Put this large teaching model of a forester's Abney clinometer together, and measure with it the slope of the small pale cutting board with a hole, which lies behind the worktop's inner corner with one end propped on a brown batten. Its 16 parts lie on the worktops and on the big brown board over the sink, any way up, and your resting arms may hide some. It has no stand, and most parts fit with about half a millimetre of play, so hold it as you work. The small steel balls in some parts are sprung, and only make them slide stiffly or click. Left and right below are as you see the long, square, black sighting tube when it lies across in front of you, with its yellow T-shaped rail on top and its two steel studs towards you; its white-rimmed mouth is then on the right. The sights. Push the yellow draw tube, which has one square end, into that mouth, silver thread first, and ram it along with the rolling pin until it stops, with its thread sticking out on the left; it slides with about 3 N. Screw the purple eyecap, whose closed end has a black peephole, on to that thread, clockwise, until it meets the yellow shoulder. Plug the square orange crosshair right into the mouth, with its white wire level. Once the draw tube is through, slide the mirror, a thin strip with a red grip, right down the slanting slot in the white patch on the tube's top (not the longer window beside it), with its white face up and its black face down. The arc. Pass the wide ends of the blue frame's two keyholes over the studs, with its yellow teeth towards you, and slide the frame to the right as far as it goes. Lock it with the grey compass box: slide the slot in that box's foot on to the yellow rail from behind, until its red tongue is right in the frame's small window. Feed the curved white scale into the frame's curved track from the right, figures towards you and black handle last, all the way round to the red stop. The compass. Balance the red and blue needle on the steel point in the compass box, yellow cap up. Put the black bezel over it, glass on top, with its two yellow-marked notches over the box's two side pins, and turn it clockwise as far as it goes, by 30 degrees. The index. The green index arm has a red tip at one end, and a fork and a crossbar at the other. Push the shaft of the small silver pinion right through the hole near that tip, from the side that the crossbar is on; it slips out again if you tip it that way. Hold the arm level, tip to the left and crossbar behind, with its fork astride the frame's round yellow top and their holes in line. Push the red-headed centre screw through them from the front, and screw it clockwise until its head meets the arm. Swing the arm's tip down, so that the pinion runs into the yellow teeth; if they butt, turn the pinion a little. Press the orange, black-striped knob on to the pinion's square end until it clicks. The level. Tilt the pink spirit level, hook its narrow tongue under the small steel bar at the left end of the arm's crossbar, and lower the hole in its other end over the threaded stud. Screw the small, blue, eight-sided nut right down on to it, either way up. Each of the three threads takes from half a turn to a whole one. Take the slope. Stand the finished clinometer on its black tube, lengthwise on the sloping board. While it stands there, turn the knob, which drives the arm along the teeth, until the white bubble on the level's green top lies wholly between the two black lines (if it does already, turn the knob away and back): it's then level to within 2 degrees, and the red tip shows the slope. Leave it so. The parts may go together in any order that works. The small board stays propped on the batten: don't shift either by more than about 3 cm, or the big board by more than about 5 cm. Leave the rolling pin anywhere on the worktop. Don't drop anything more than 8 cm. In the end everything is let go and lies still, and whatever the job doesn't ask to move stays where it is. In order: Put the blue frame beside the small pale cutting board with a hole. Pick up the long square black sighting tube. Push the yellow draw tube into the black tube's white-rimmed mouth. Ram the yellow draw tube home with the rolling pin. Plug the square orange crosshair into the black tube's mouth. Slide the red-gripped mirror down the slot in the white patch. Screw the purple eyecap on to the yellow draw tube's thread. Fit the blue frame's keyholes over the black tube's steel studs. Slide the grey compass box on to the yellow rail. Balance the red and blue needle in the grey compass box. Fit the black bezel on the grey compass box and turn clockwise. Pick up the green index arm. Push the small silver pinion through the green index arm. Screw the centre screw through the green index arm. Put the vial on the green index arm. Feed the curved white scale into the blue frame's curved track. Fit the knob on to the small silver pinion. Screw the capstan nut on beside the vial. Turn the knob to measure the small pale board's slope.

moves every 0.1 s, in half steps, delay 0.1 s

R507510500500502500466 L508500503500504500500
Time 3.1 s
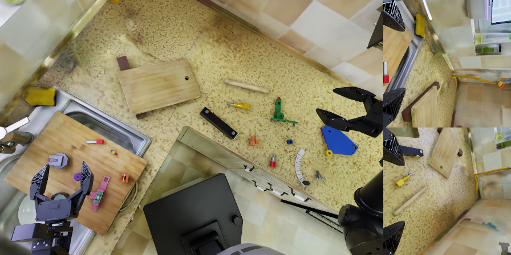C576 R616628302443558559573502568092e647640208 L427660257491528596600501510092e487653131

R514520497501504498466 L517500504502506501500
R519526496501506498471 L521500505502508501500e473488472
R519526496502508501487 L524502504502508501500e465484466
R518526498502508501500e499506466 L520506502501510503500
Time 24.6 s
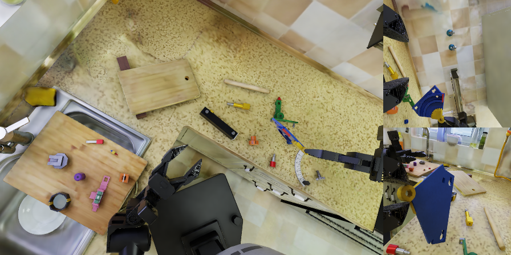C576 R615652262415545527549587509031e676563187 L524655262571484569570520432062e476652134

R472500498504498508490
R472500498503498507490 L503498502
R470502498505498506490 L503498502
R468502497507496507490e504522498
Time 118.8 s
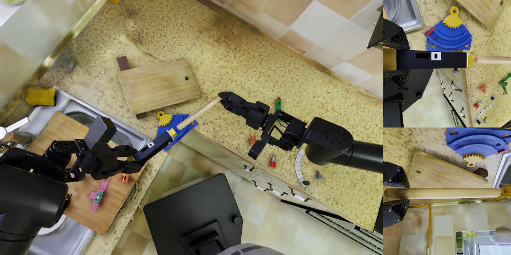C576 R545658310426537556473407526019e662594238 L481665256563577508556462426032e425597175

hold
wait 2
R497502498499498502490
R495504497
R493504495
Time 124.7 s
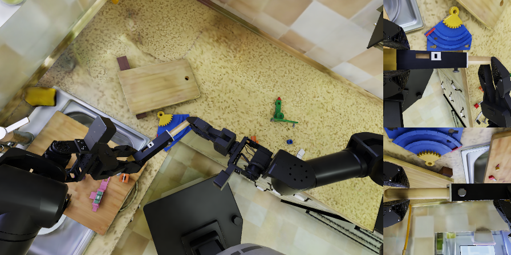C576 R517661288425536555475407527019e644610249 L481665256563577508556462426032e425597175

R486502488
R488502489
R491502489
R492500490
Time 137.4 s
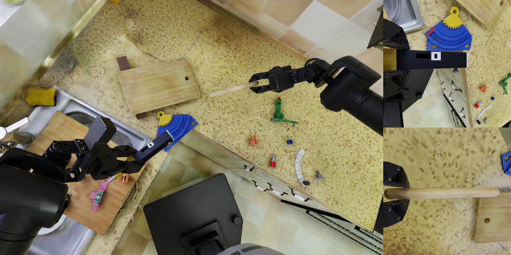C576 R586680333462590521472468590019e652593249 L481665256563577508556462426032e425597175

R522508503489506498490
R528510505489506495490
R525510505487506494490
R527510504486506495490
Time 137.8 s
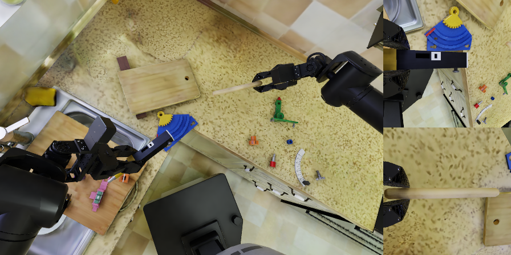C576 R591682334465593515474475593019e649593250 L481665256563577508556462426032e425597175

R519508504492506497490
R522510503492506497490
R524512500488506496490
R527512499488506496490
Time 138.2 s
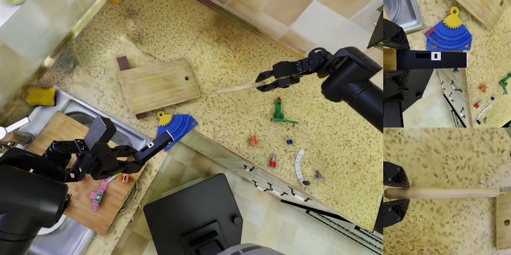C576 R595684334468594509478483596019e647594252 L481665256563577508556462426032e425597175

R526512501489506495490
R527514499489506495490
R519510501492506497490
R517514500492504497490
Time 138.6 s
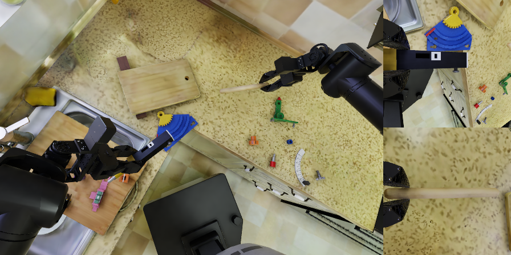C576 R601686335471596504482491598019e643595254 L481665256563577508556462426032e425597175

R517520497492504497490
R519524496492504497490
R519524494492504497490
R515520496492504497490
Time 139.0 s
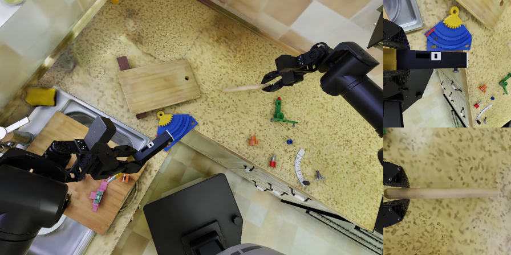C576 R604689335473596500485496599019e641597256 L481665256563577508556462426032e425597175

R508520496
R502522497
R501522496
R501520496
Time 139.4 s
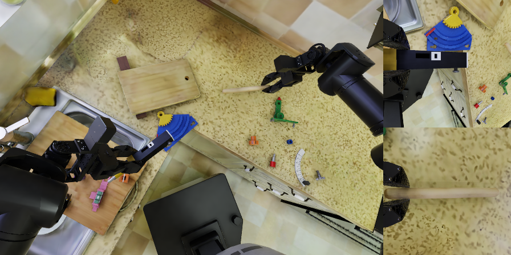C576 R605692335474597498487498599019e638598257 L481665256563577508556462426032e425597175

R502518497
R502518497
R502516497
R501514496
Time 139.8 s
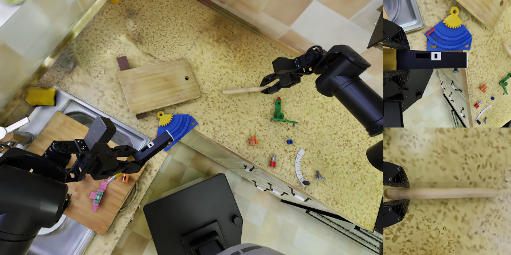C576 R606695335474597498487498599019e637600257 L481665256563577508556462426032e425597175

R501510496
R501510496
R499512497
R499512497
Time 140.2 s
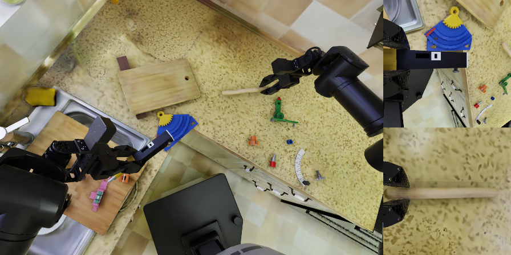C576 R606696335474597498487498599019e636600257 L481665256563577508556462426032e425597175

R499512497
R501512496
R501512496
R501510496
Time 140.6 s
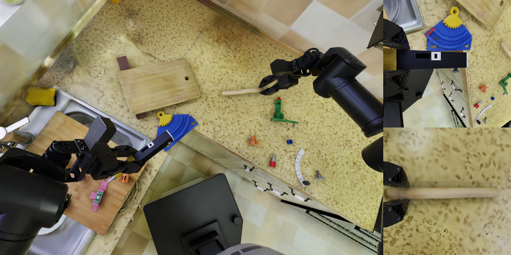C576 R606698335474597498487498599019e635601258 L481665256563577508556462426032e425597175

R499510497
R499510497
R499510497
R501512496
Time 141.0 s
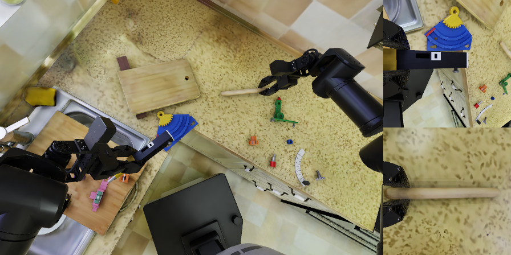C576 R606699335474596498487498599019e634602258 L481665256563577508556462426032e425597175

R501512496
R501508496
R501506496
R501506496
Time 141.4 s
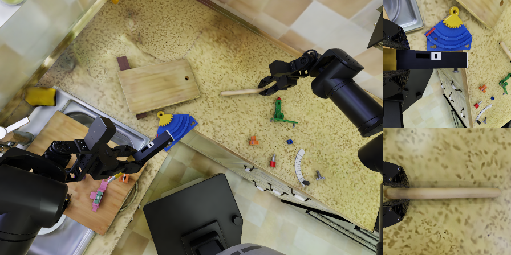C576 R606700335474596498487498599019e633603258 L481665256563577508556462426032e425597175

R501506496
R501506496
R501504496
R501504496
R501504496
R501504496
R501504496
R502504497
R502504497
R501504496
R499502497
R499502502
R499502502500500500518
R498502499502500501518
R499502497500500500516
R504502498498500499507
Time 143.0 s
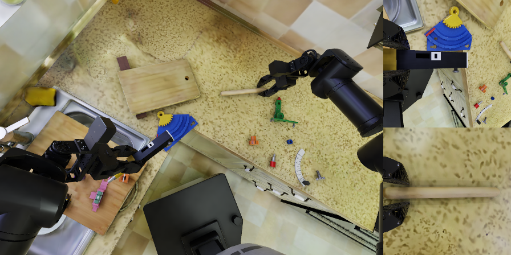C576 R605700335473596499486498599031e633603258 L481665256563577508556462426032e425597175

hold
hold
hold
hold
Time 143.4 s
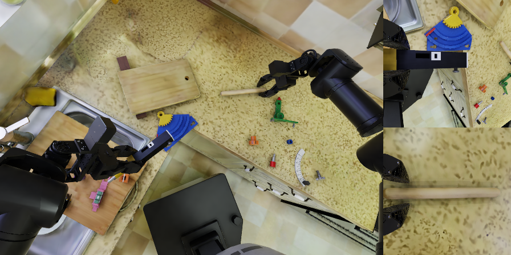C576 R605700335473596498487498599036e633603258 L481665256563577508556462426032e425597175

R506488499
R507478500
R505468503502500501508
R500462507502500501508
R501462506502500501507
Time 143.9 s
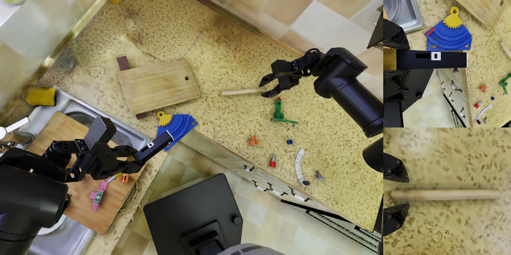C576 R607697334474597498486499599039e636601257 L481665256563577508556462426032e425597175

R498470506
R499470504
R499466504
R500462507
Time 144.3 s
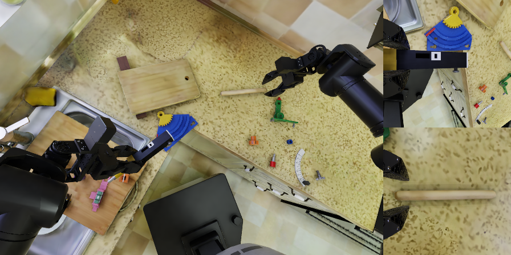C576 R608691334475597498486499599044e639598256 L481665256563577508556462426032e425597175

R498466506
R498468506
R498466506
R498474506
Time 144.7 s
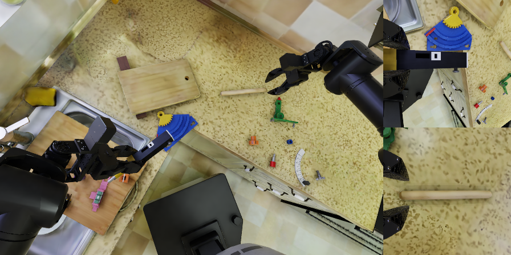C576 R608687334475597498486499599044e641596256 L481665256563577508556462426032e425597175

R495484507
R497492505
R497494505
R497494505
R495494504
R495494504
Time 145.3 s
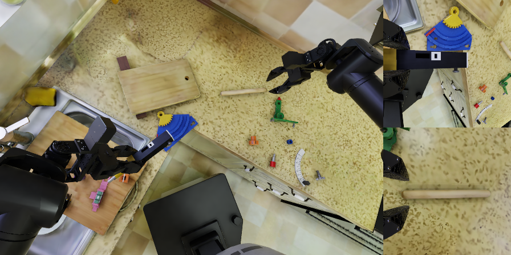C576 R609685334474597498487498599044e642595256 L481665256563577508556462426032e425597175

R496496502
R497498501
hold
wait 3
R489496495496502502511 L502498504504502501490
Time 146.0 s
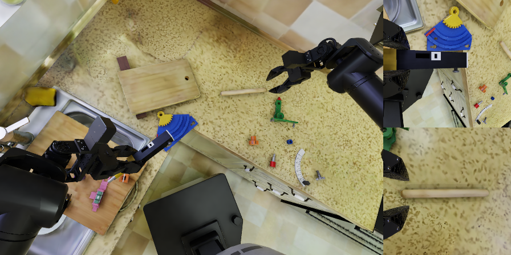C576 R608685335474597498486498599044e642595256 L481665256563577508556462426032e425597175

R481492489493502503511 L505496506508504503490
R474490485491500503509 L505496506508506503490
R474490485491500503500 L506494509508508503490
R476490486492502502500 L506496509509506504490
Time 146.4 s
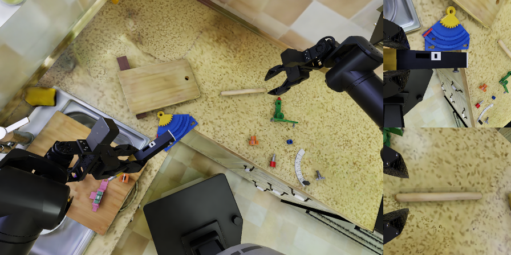C576 R604683332472596493487504599054e641594256 L482665257562578510554467423032e425597174

R485494490 L507496505506504502490
R481494489495500504500 L505496503506504502490
R479492485492502504500 L503496507507506505490
R477492484492502502500 L504496508508506506490
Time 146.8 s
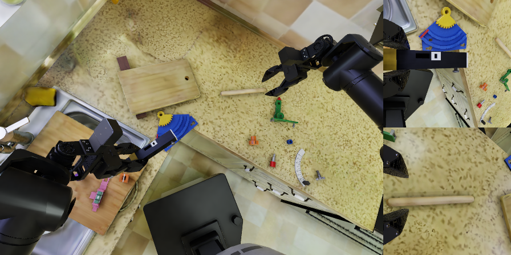C576 R600681329470595489489508599055e640594257 L483664258561579511552472419032e425597174

R474492485492502502500 L509496508508506503490
R474490485491502503500 L509496508508508503490
R475490483491502503500 L507496507509508504490
R476490486493502503500 L510494507509506504490
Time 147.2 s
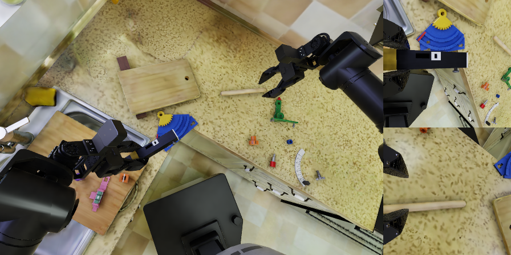C576 R596680326468593484490513599055e639594258 L484664260559579513549476416032e425596174

R481494489494500501500 L507496505506504502490
R482492487493500503500 L503496507506504502490
R479492485493502503500 L503496507508506503490
R477490484492502502500 L505496506509506504490
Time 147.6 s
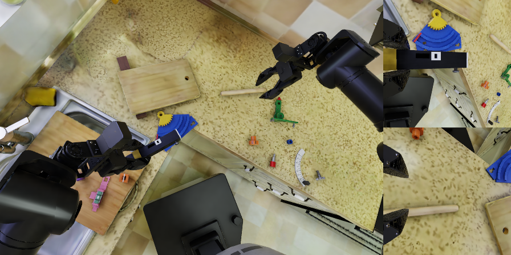C576 R591678323466592480491518598055e637594258 L486663261559580515546482413032e425596174

R475488483491502503500 L505496506508506506490
R474490485491502503500 L505496506508506506490
R477490484492502502500 L507494507509506504490
R475490483493502503500 L509494508508506503490
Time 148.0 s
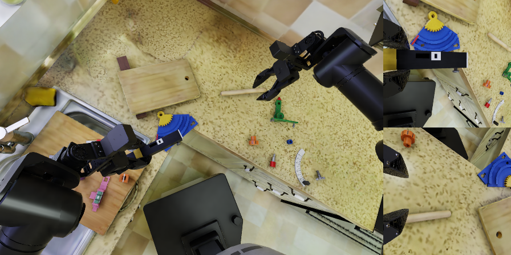C576 R587676320465590475492524597055e636593259 L487662261557581516543487411032e425596174

R482492487493500503500 L503496507508504503490
R484492489493500503500 L504496508508506503490
R480490486493502503500 L505496506508506503490
R475490483492502502500 L505496506507506505490
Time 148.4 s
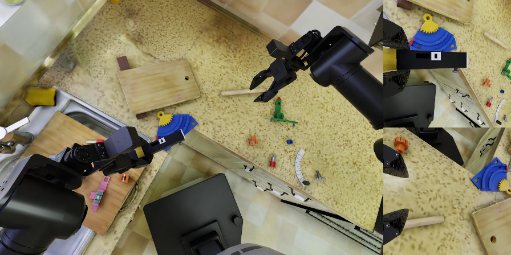C576 R583674318463588471492528596055e635593260 L488661263556581518540493409032e425596174

R475490483492502502500 L507494507509506504490
R475490483492502502500 L509494508509506504490
R478488482491502503500 L508496506509506504490
R475488483491500503500 L505496506509506504490
